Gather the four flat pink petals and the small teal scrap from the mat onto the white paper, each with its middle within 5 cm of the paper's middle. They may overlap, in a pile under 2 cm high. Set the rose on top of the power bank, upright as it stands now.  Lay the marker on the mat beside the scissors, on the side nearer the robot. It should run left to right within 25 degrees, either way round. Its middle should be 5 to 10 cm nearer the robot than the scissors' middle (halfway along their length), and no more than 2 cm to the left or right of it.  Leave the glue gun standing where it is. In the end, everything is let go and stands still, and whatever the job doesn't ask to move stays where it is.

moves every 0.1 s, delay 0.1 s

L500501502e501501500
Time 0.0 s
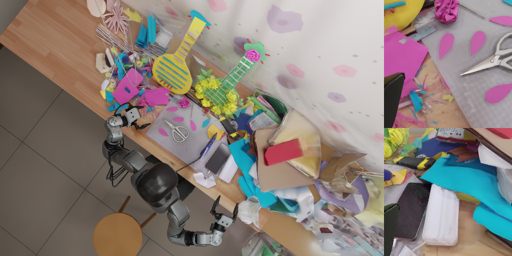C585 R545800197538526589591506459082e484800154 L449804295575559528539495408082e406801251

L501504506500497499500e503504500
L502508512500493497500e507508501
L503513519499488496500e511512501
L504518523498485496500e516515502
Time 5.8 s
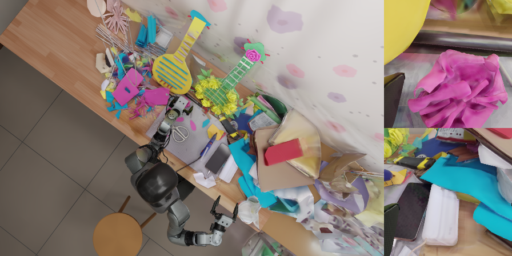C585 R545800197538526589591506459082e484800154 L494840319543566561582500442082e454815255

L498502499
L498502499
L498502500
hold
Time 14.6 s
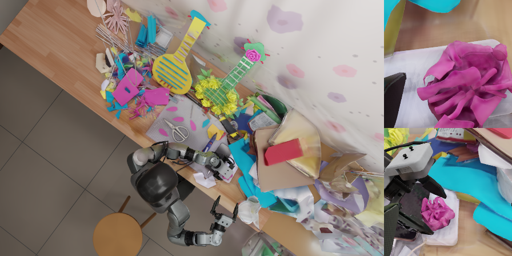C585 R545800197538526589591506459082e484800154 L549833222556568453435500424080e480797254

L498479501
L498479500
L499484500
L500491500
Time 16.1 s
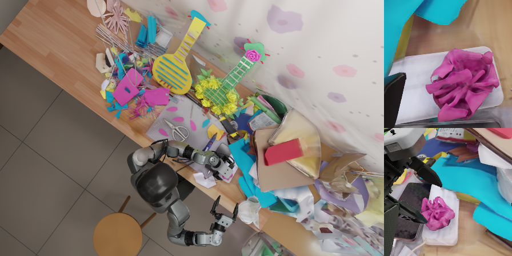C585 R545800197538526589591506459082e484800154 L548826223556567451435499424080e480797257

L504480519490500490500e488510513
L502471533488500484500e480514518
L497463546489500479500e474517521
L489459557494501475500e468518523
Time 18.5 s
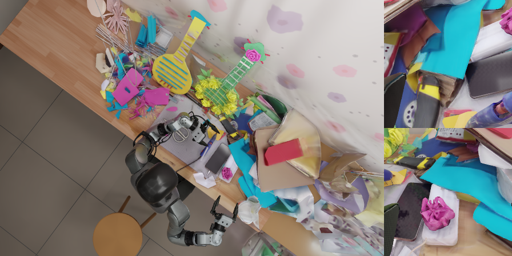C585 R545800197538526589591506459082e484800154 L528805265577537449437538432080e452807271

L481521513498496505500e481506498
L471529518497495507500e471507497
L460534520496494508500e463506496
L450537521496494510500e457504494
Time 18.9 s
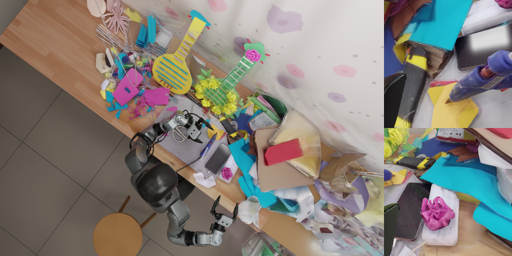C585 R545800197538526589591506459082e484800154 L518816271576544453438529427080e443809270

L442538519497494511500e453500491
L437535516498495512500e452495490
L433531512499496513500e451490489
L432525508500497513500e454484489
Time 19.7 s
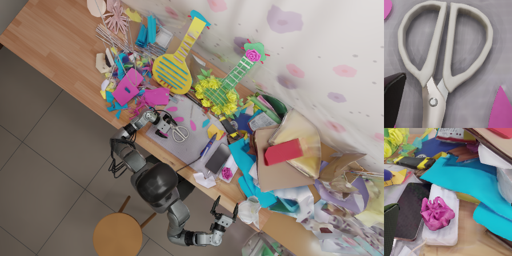C585 R545800197538526589591506459082e484800154 L471839276559568456439503421080e412801263

L467500498500502507500e483483496
L480498500500501504500e490489498
L491498501e495495499
L496499501
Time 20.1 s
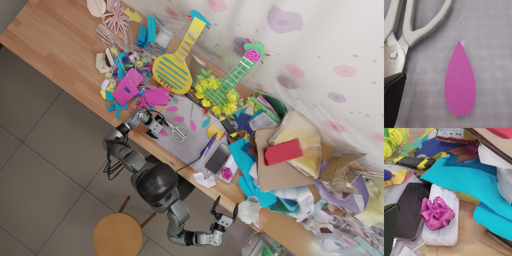C585 R545800197538526589591506459082e484800154 L463839276554572455437499423080e407796262

L497499501
L497500501
L497500501
L497500501
L498500500
hold
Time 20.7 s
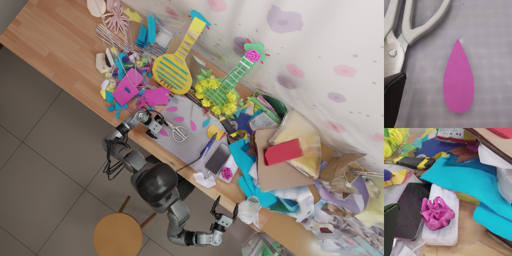C585 R545800197538526589591506459082e484800154 L462839276554572455437499422080e407796262

hold
hold
hold
L500502500500500500463
L499504501500500500463
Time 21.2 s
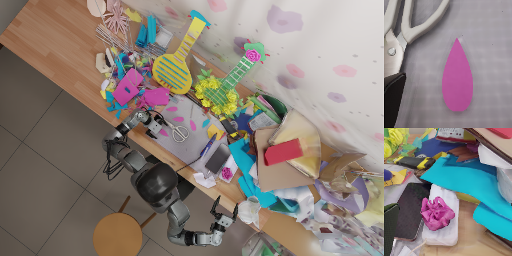C585 R545800197538526589591506459082e484800154 L462839276554572455437499422067e407796262

L499506501500500500477
L499508500500500501495e500494506
L500507500e500493507
L500506499
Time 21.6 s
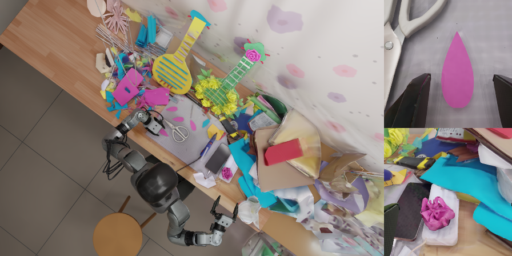C585 R545800197538526589591506459082e484800154 L462841277553573456437499423044e407795262

L500506498
L500505499
L500505499499500500500
L500505500e501497505
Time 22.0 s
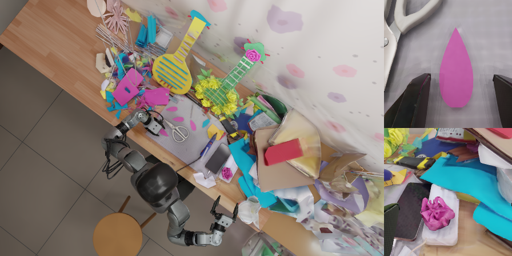C585 R545800197538526589591506459082e484800154 L461843276553572455437498422044e407794263

L500505500e501496505
L500505499
L501505499
L501505500
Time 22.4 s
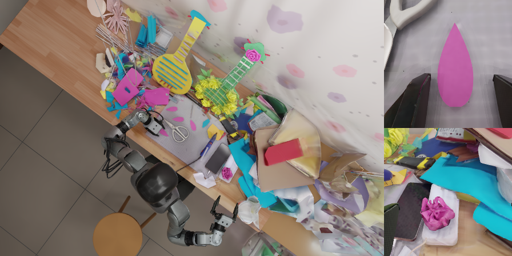C585 R545800197538526589591506459082e484800154 L461844276553572455437497422044e407794264

L500505500
L499505500499500501500
L499505499
L499505499
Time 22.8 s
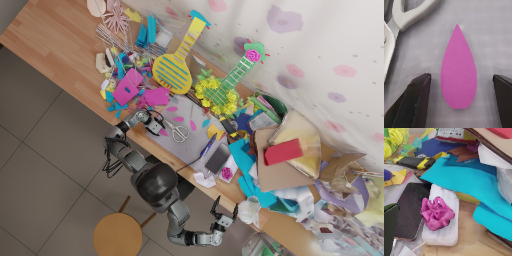C585 R545800197538526589591506459082e484800154 L462844276553571454436499423044e408794264

L498505499
L498504499
L498504499
L498504499
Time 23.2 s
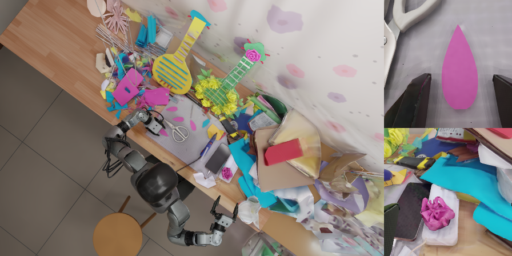C585 R545800197538526589591506459082e484800154 L462844276554571454436499423044e408794265

L499504499
L499504499
L499504499
L498504498
L498504498
L498503499
L499503499
L499503499
L499503499
L499503499
L499503499499499501460
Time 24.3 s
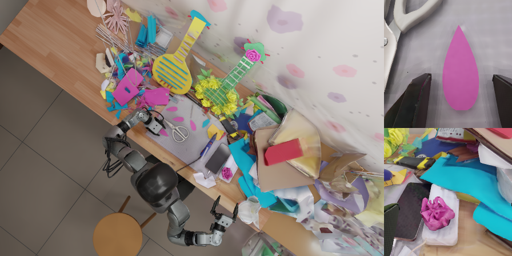C585 R545800197538526589591506459082e484800154 L462844276554571454436499423043e408795265

L499503499499499501460
L497503497499500502472
L497503498499500502477
L497503498499501501477
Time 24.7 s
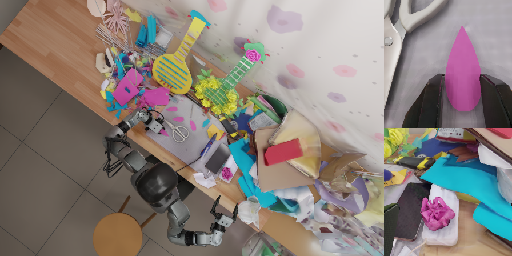C585 R545800197538526589591506459082e484800154 L463844277555571455437500422025e408795265

L497503498499501501477
L497503498
L498502498
L498496498
L498490498
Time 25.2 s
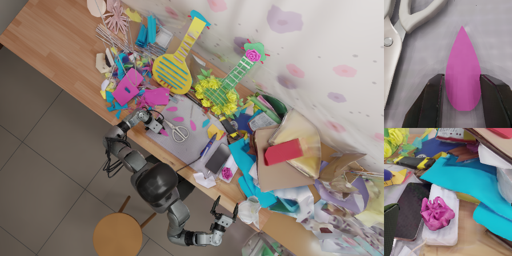C585 R545800197538526589591506459082e484800154 L462844277554571455437499423025e408794265

L498485498
L501485502
L505487504502500497490
L505492503e499493504
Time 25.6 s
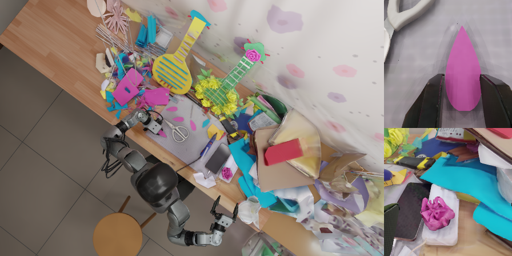C585 R545800197538526589591506459082e484800154 L460842276551572454437495423025e406792265

L504494503e499494504
L505495502
L505496501
L505496502
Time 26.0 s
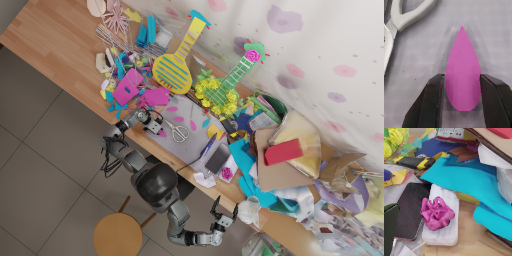C585 R545800197538526589591506459082e484800154 L460841276551572454437495423025e406791265

L504496502
L502498501
L501498501
hold
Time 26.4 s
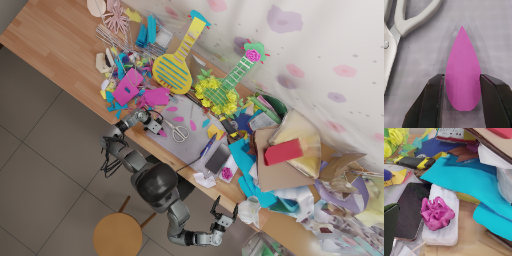C585 R545800197538526589591506459082e484800154 L461841276553572454437497423025e406791265

hold
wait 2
L506501492498502499490e502504500
L522501469493507496490e507515498
L541497439487516492490e515527496
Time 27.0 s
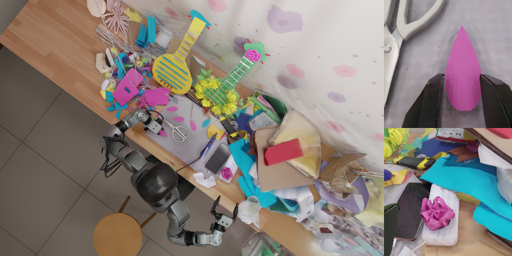C585 R545800197538526589591506459082e484800154 L464840273554569451435497424025e408794265

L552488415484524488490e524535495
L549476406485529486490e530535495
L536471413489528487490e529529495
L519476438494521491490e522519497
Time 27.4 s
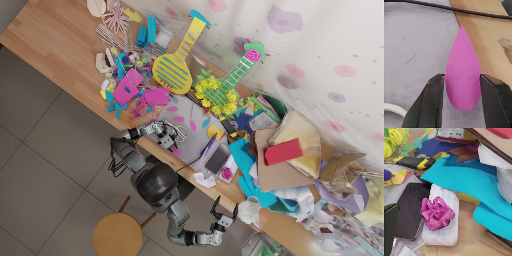C585 R545800197538526589591506459082e484800154 L483832245547549426415501447006e415803264

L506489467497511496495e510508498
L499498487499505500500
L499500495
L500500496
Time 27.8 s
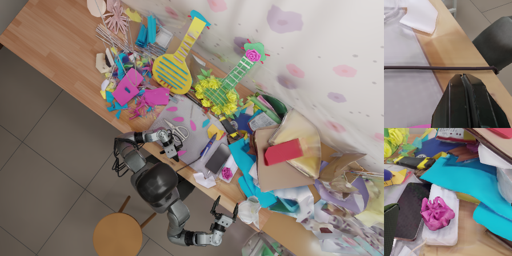C585 R545800197538526589591506459082e484800154 L485829237542546421411502454000e419806264

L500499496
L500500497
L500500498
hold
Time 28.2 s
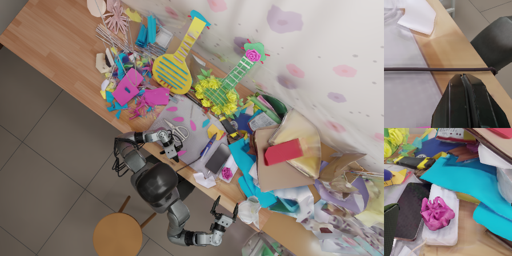C585 R545800197538526589591506459082e484800154 L485829237541546421411502455000e419806264

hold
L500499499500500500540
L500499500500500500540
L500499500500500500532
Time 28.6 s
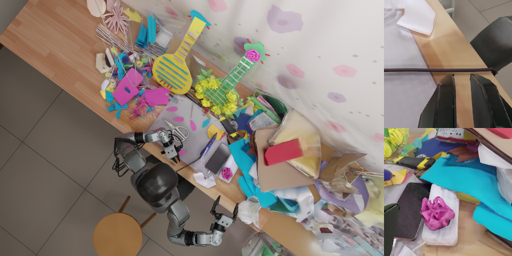C585 R545800197538526589591506459082e484800154 L485829236541546421410502456030e419807264

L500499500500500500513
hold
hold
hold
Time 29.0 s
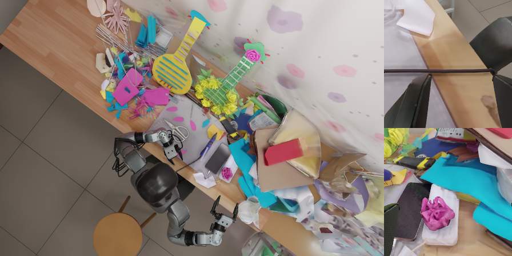C585 R545800197538526589591506459082e484800154 L485829236540546421410502456043e419807264

hold
L501500500499499499500e499500499
L504499500499497499500e499500499
L507498500498494499500e498500499
L510498499497490500500e497500498
L512498498496487500500e496499497
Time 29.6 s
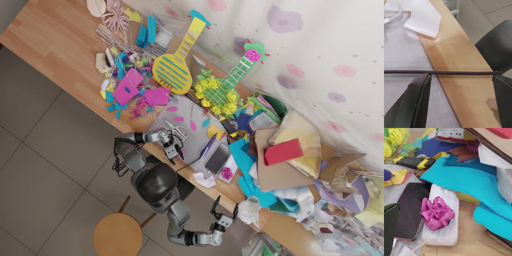C585 R545800197538526589591506459082e484800154 L487828237546544423413503450043e419806263

L514499498495485501500e496499497
L515499499495483501500e496499497
L515501501495481502500e495499496
L514503503495479503500e494499496
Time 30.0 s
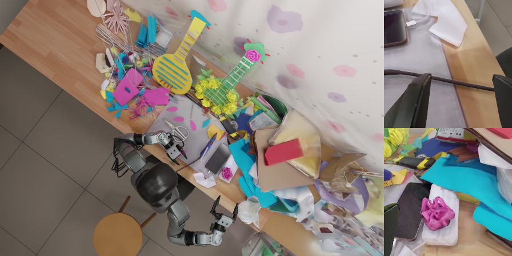C585 R545800197538526589591506459082e484800154 L492828237561541432425500433043e418806263

L512505504496478505500e494498496
L510507505496477506500e494498496
L506509506497477507500e494498495
L503511507499478509500e494498495
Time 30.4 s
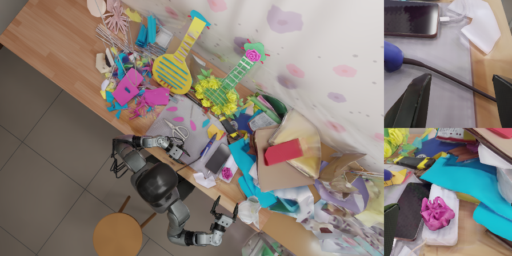C585 R545800197538526589591506459082e484800154 L497830240575543450447494415043e416806261

L499513508500479510500e494498495
L495515507501480511500e494498495
L490516507502480511500e493497495
L487516506503482511500e493497496
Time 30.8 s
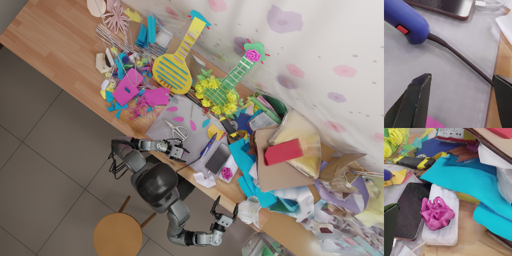C585 R545800197538526589591506459082e484800154 L496834244580552471472491405043e414805260

L485515505504484511500e494497496
L484513505504487511500e495498496
L483512504504489511500e496499496
L483510503505490510500e496498496
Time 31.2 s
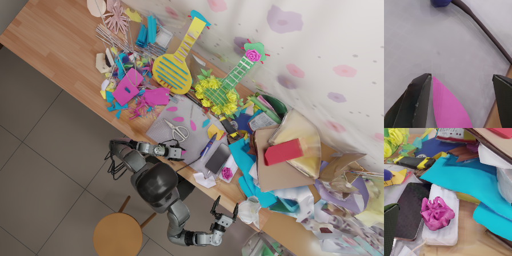C585 R545800197538526589591506459082e484800154 L492839247577563489490494401043e413804259

L484509501505492509500e496498496
L485507500503494507500e496498497
L488506499502496506500e496498497
L492503498501498504500e498499498
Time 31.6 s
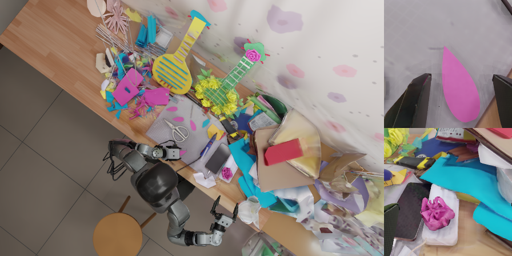C585 R545800197538526589591506459082e484800154 L487841248571570499499499400043e412804258

L495502497e499500498
L497501497
L498501498
L498501498
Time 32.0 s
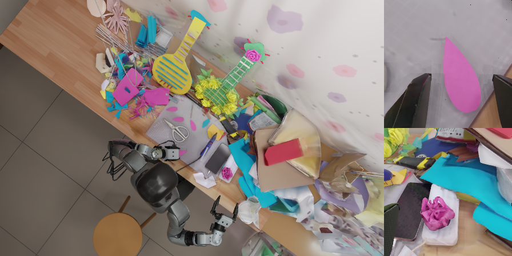C585 R545800197538526589591506459082e484800154 L486841248570571500500500400043e412804258

L498501498
L499500498
hold
hold
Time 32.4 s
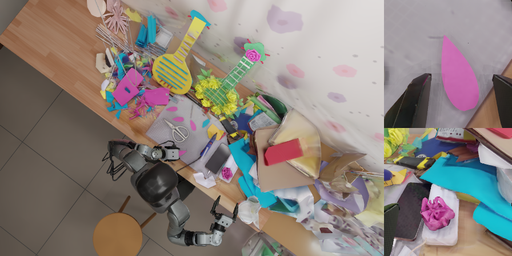C585 R545800197538526589591506459082e484800154 L486841247570571499499499400043e412804258

hold
hold
L499504500e498499499
L497512500e496497498
L497514501e495496499
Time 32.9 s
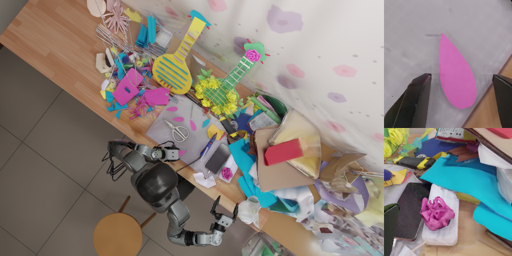C585 R545800197538526589591506459082e484800154 L485843247570572499500499400043e411804257

L498510502e497497500
L500504501
L498504501
L497504501
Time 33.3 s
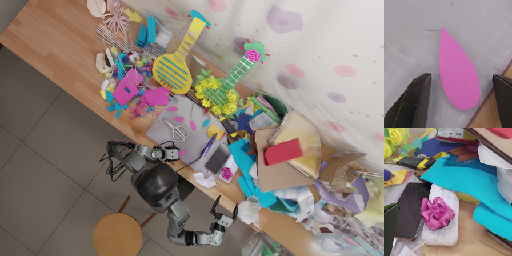C585 R545800197538526589591506459082e484800154 L486844247571570499500499400043e410803257

L497504501
L497504501
L498503501
L497503501
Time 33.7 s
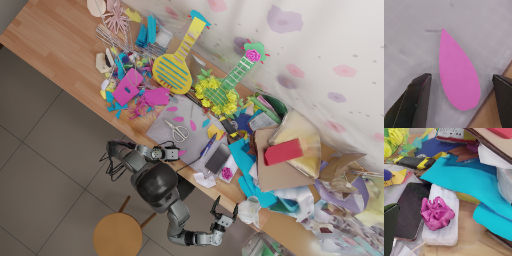C585 R545800197538526589591506459082e484800154 L486844247571570499500499400043e410803257

L498503500
L499502501
L499502501
L499503500
L499504500
L499504500
L498504500
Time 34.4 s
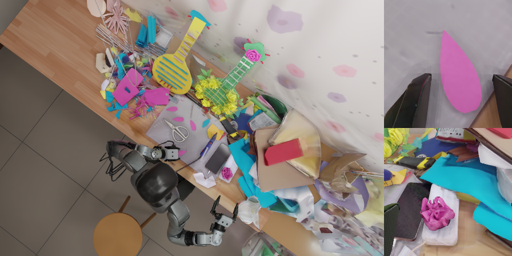C585 R545800197538526589591506459082e484800154 L486844248572569499500499400043e410803257

L498504500
L498504500
L497504500
L497504500
L497504500
L497504500
L497504500
L497504500
L497504500
L497504500
L497504500
L497504500
L497504500500500502460
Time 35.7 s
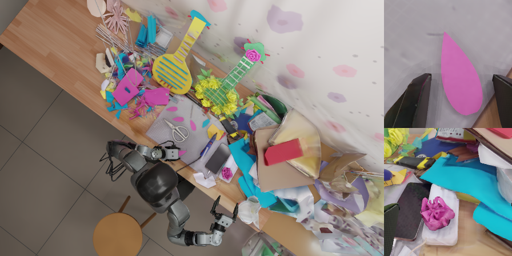C585 R545800197538526589591506459082e484800154 L486844248572569500500499400043e410803257

L497503499499500502460
L497503497499500502472
L496503497499501502478
L496498497499501502478
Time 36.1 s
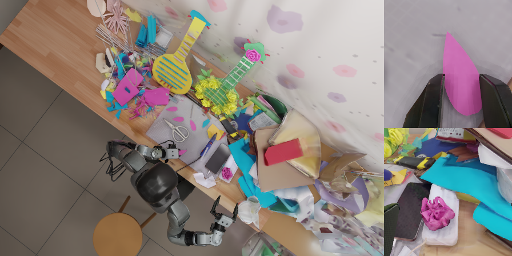C585 R545800197538526589591506459082e484800154 L487844249573569501501500400024e410803257

L497491497499501502478
L497486497
L499486498
L502489499e501497508
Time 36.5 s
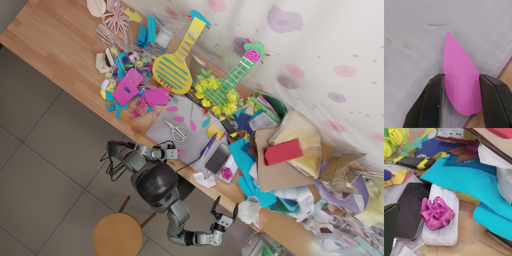C585 R545800197538526589591506459082e484800154 L484843248568573499499499400024e410803258

L505491499499499497490e501497507
L506493497499500496490
L506493497498499496490
L506493499499500496490
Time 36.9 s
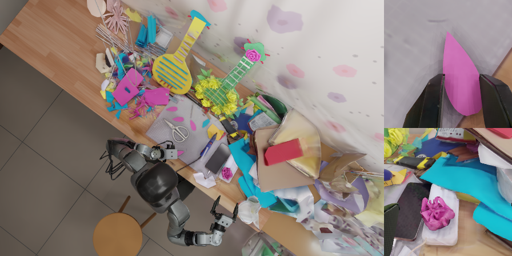C585 R545800197538526589591506459082e484800154 L484843247568573499500499400024e410802259

L505494500
L504495500
L502497500
hold
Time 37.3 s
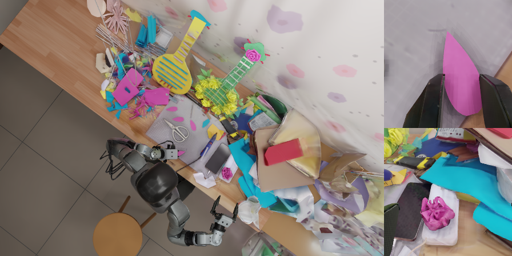C585 R545800197538526589591506459082e484800154 L485841247570572499500499400024e410802259

hold
hold
L506499496498502498490e504503500
L520496484494508494490e513511502
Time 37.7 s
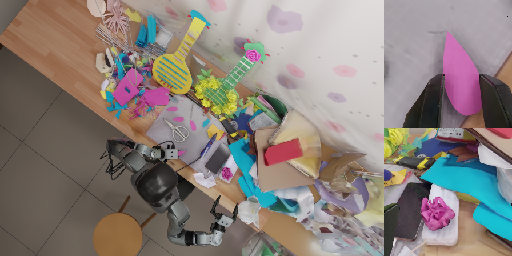C585 R545800197538526589591506459082e484800154 L485841247571571498499498400024e413803260

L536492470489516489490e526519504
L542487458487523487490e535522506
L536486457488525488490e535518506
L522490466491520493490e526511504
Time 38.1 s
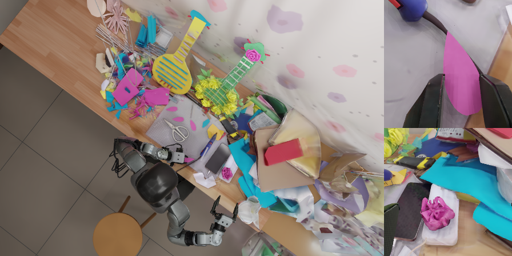C585 R545800197538526589591506459082e484800154 L500835235578556471474487404024e420808261

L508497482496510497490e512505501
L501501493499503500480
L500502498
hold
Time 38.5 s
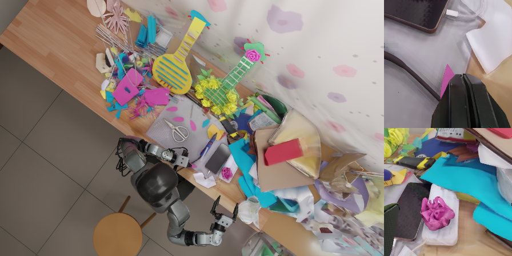C585 R545800197538526589591506459082e484800154 L502834231576553463466484407000e425810262

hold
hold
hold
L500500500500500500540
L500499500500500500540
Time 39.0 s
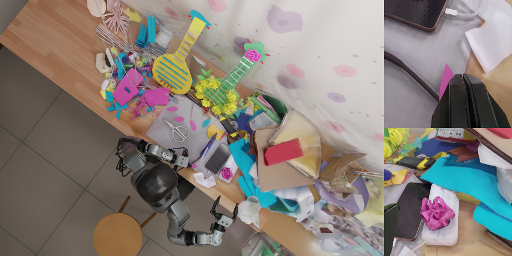C585 R545800197538526589591506459082e484800154 L502834231576553463466484407011e425811262

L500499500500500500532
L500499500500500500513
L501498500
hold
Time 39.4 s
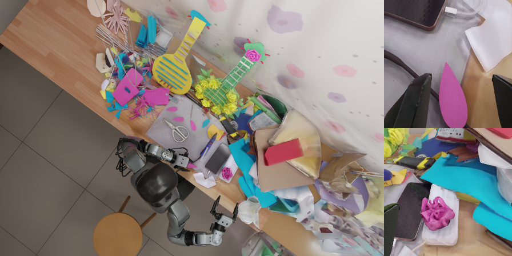C585 R545800197538526589591506459082e484800154 L502834230576553463466484407043e426811262

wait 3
L499502501503499503500
L497505501506498507500
L496506500507498508500
L495508500507497509500
